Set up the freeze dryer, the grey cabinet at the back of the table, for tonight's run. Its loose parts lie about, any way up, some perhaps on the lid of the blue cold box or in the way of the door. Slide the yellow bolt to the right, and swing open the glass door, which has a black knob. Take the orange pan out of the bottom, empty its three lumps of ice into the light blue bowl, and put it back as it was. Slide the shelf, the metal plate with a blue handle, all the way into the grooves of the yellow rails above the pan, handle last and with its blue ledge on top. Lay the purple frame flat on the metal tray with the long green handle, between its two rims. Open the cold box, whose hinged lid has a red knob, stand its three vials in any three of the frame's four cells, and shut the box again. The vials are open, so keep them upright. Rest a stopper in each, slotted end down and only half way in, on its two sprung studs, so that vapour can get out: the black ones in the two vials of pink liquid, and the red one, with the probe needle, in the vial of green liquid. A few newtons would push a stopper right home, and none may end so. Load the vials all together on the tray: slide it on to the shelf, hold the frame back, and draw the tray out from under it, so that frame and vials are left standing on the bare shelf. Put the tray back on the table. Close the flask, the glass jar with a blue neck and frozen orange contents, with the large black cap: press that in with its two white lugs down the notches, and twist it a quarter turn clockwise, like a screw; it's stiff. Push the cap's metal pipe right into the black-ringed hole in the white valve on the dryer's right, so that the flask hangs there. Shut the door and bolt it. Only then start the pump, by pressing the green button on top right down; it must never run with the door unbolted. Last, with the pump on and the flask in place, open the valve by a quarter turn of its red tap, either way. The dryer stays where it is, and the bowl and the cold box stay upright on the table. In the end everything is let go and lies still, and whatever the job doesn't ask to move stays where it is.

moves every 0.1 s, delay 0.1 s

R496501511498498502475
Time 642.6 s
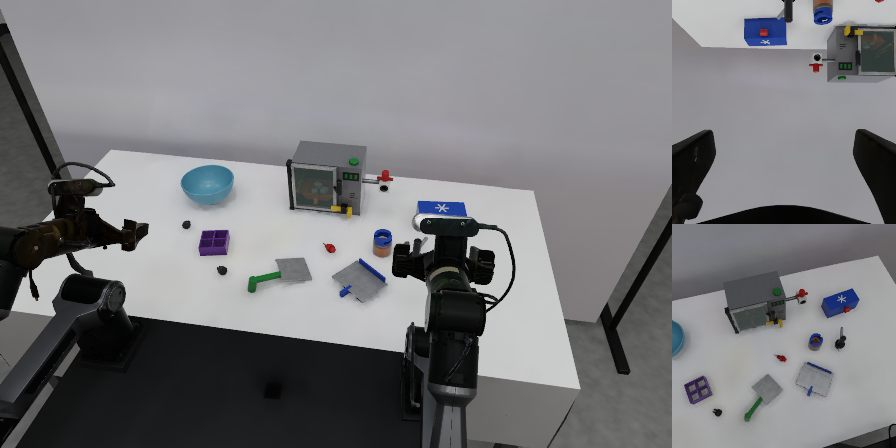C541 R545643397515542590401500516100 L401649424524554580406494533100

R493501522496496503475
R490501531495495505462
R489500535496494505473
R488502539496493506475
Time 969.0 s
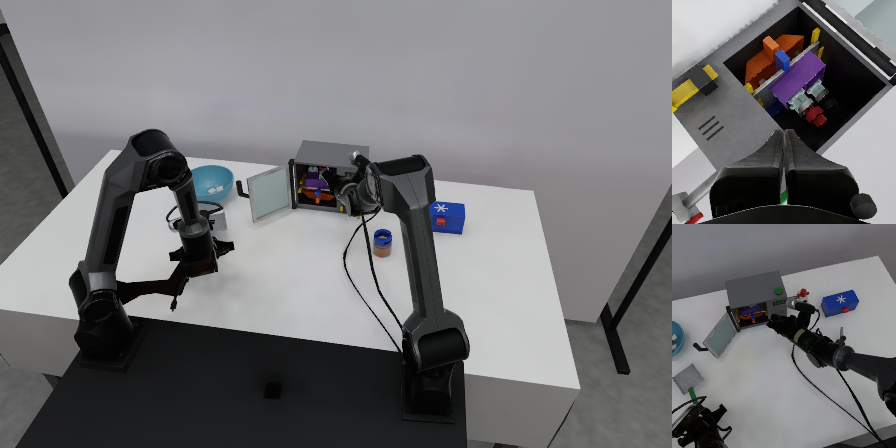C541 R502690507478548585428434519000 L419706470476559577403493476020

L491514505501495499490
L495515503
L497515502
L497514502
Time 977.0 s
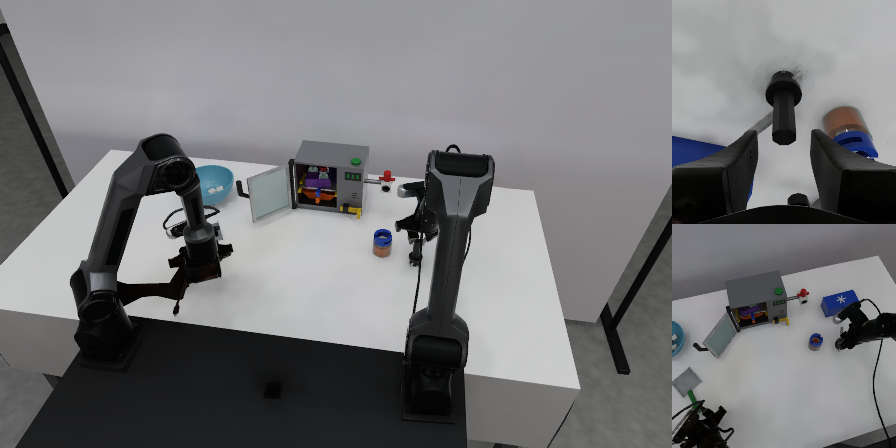C541 R553703470496594533401501484037 L419706467473558577405495471038

R498511501
R498512500
R498512500
R499512500
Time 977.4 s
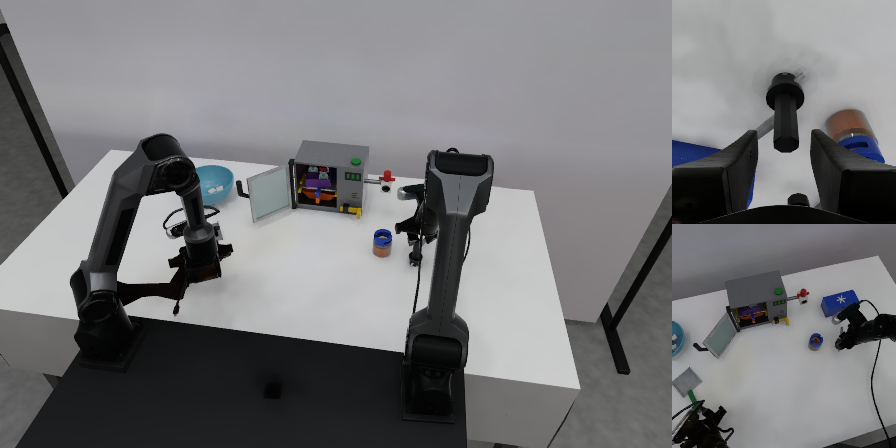C541 R553705470496594533401501484037 L419706467473558577405495471038

R499510499
R498508499
R498506498
R498506498
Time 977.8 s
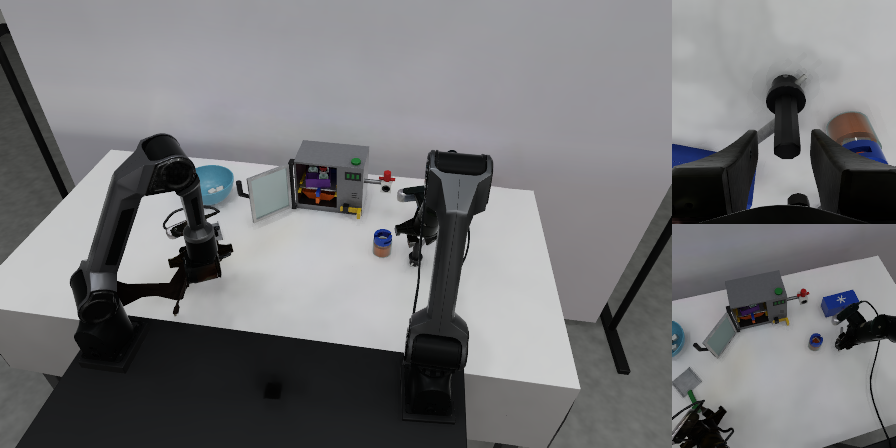C541 R553706470496594533401501484037 L419706467473558577405495471038

R498506498
R498506498
R499505499499499499463
R499503499499499499463
R500501500500500499477
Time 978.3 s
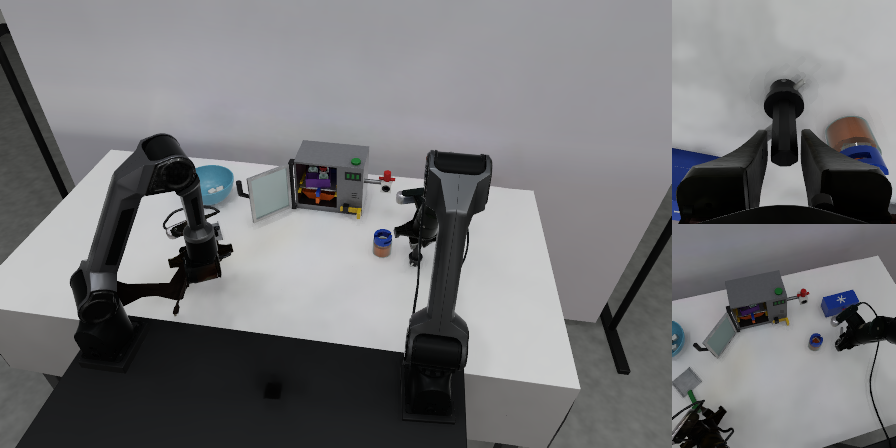C541 R552708470496594533401502484017 L419706467473558577405495471038

R500500500500500500483
R500500500500500500483
R500500500500500500483
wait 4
R500488500
R500476499
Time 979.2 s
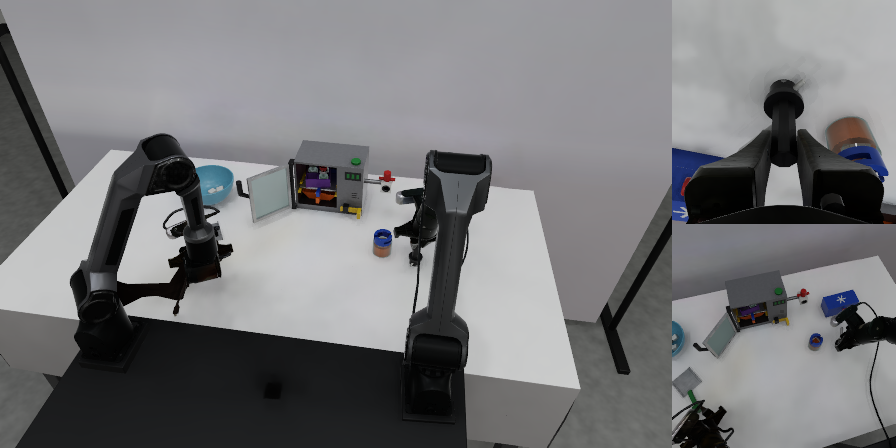C541 R552708470497594533401502484017 L419706467473558577405495471038

R498462505501503500490
R495451513503506501490
R491446527505512502490
R488445534507517503490
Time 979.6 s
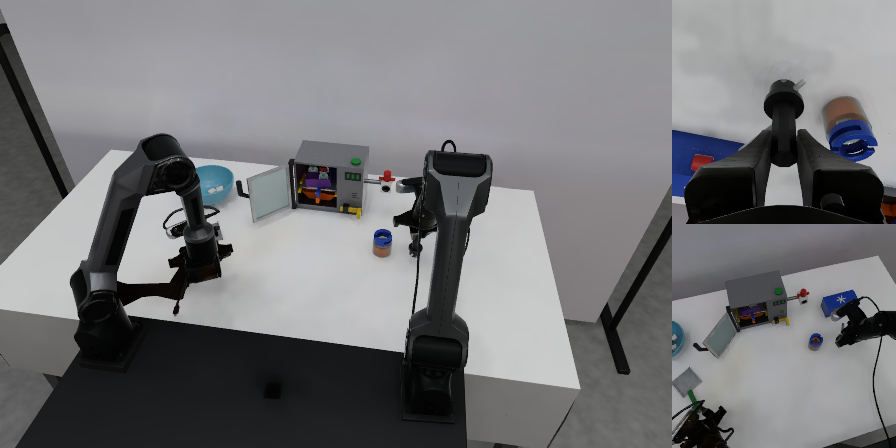C541 R551697473498594534401501490017 L419706467473558577405495471038

R487449535507520504490
R487453532507522504490
R486463524505522504490
R485471518503523504490
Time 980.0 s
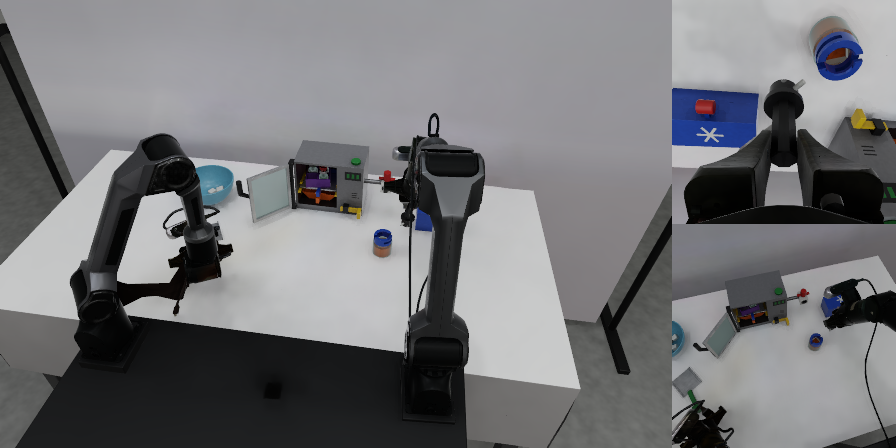C541 R546683484503591541401498512017 L419706467473558577405495471038

R484484508499523503490
R483494502496523503490
R483504494494523502490
R483510489493523501490
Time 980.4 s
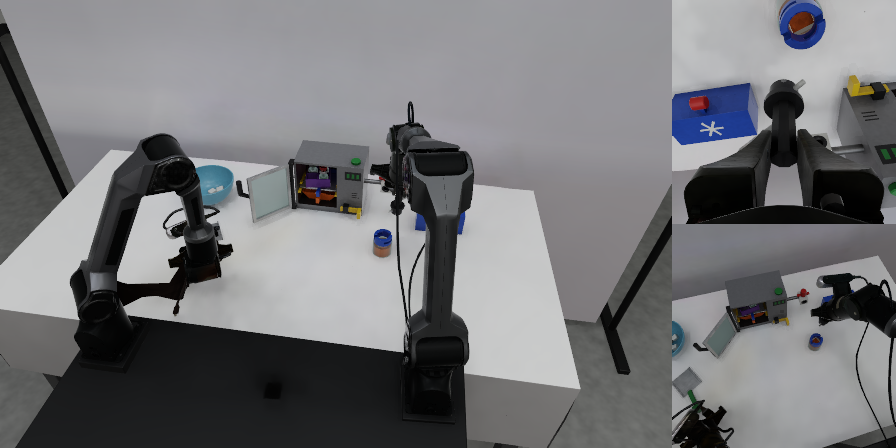C541 R539681486510592537407495536017 L419706467473558577405495471038

R490507491495516500490
R492506491496514499490
R493505492497512498490
R493505492498512498490
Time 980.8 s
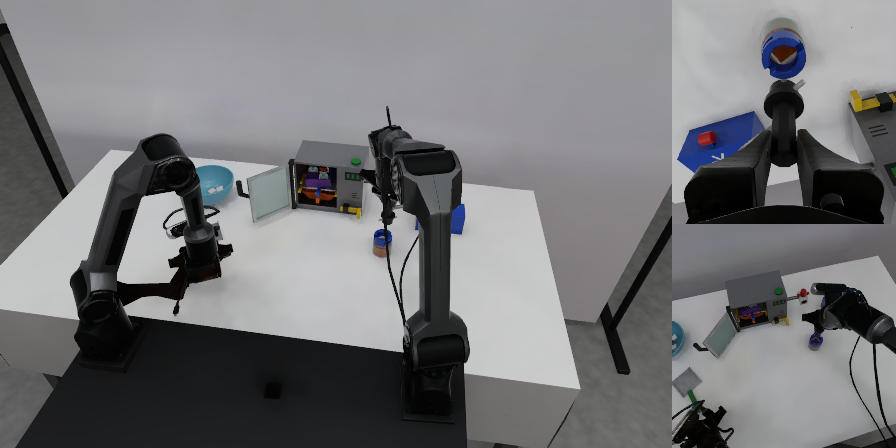C541 R534685482516594529415498552017 L419706467473558577405495471038

R493504493498511497490
R496504495498508498490
R500505497499505498490
R501504499500503498490
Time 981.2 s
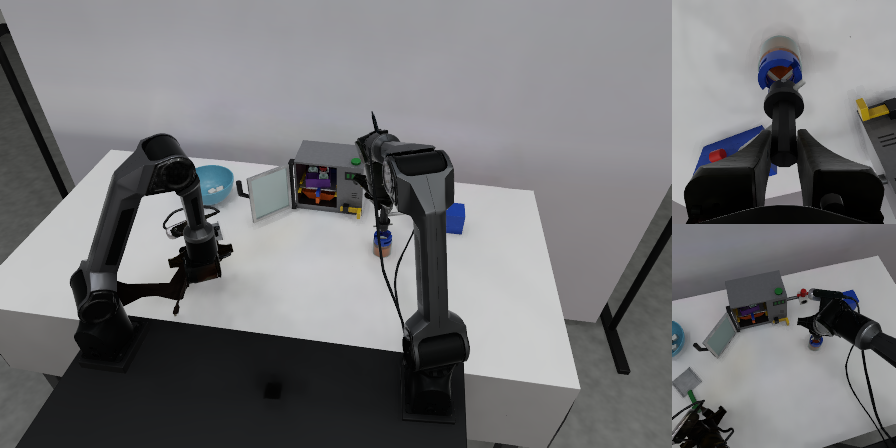C541 R531689480520595526419501559017 L419706467473558577405495471038

R502504499
R501505499500502499490
R500504500
hold
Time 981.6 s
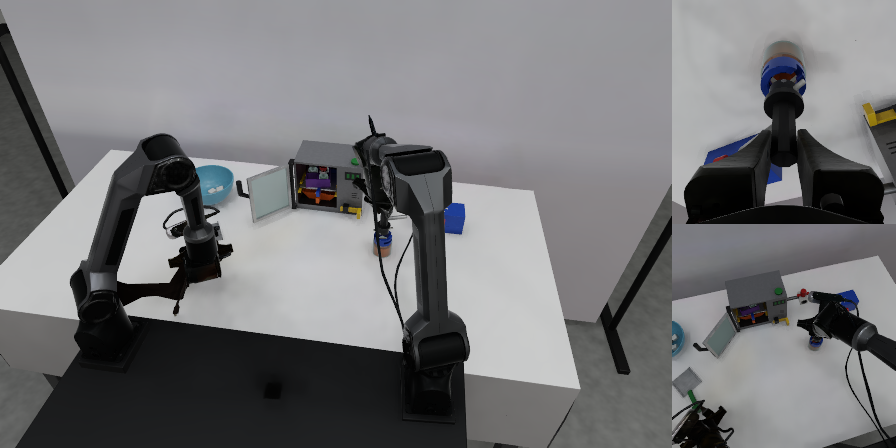C541 R531691480521595524421502561017 L419706467473558577405495471038

R501499501
R502497501
R502497501
R502497501
R502497501
R502497501
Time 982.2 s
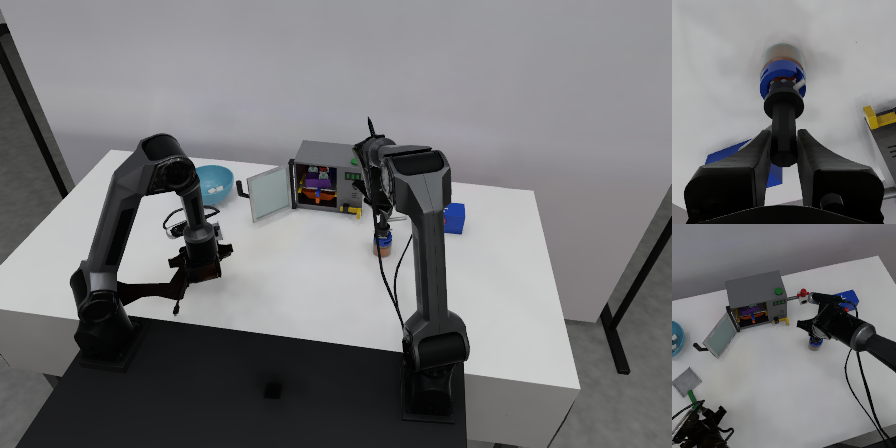C541 R531691480521595524421502561017 L419706467473558577405495471038

R501497501
R501498501
R500498501
R500498501
R500498501
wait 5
R500500500
R501501500
R501503500
R501506499
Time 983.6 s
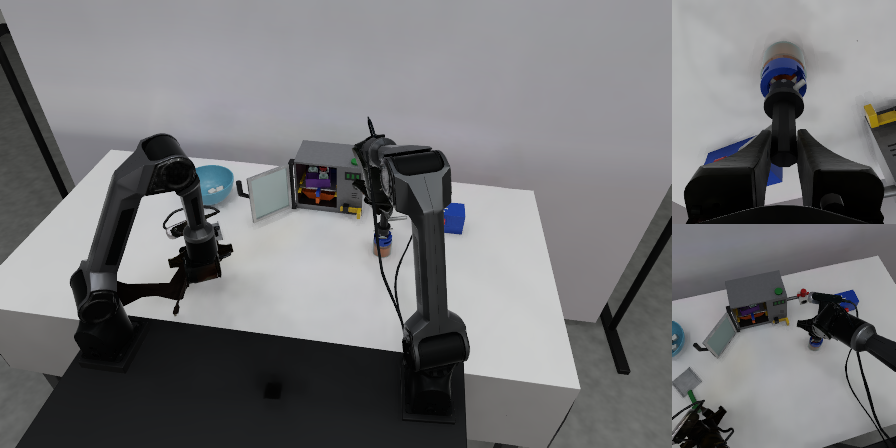C541 R531691480522594525421502561017 L419706467473558577405495471038

R501508498
R501510498
R501511496
R501512495
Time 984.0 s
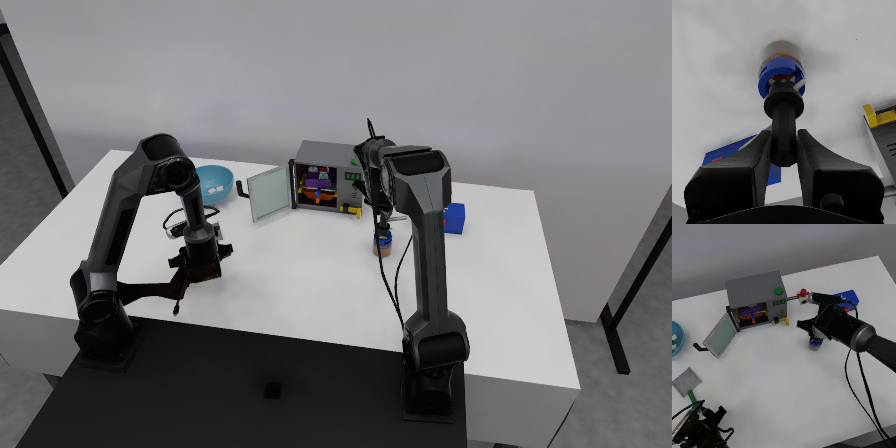C541 R531692480521594526421501561017 L419706467473558577405495471038

R501513494
R501512495
R501513495
R501514495
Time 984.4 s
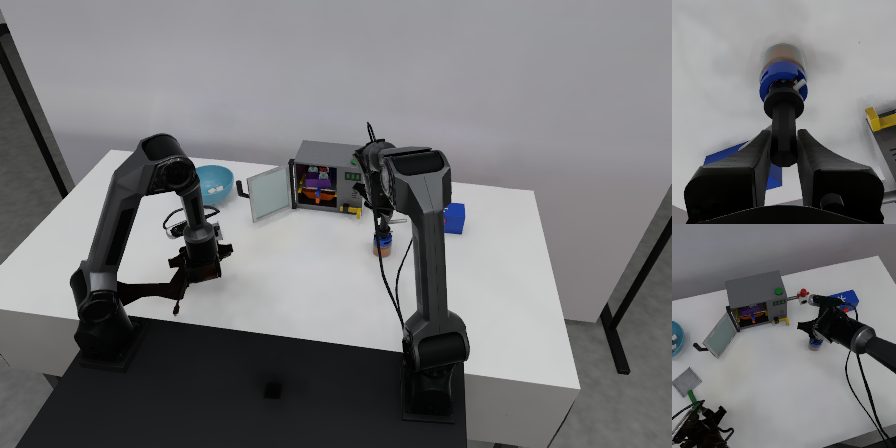C541 R532694480521594527421501561017 L419706467473558577405495471038

R501516495
R501519495
R500518495
R500517495
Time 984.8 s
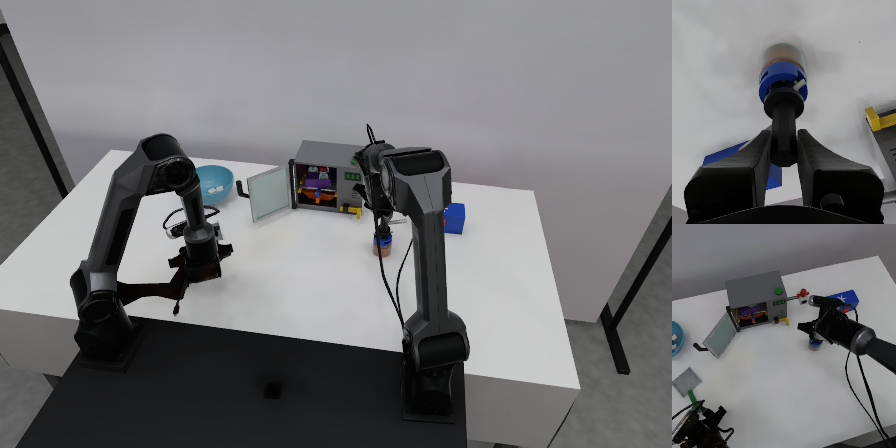C541 R532695480521594528421500561017 L419706467473558577405495471038

R501514495
R501512495
R501512495
R501512495
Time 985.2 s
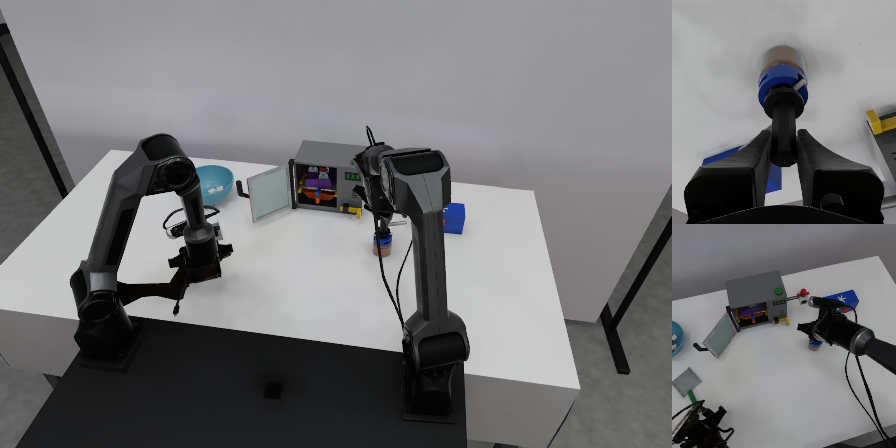C541 R532696480521594528421500561017 L419706467473558577405495471038

R501510495
R501507495
R501504496
R501503497
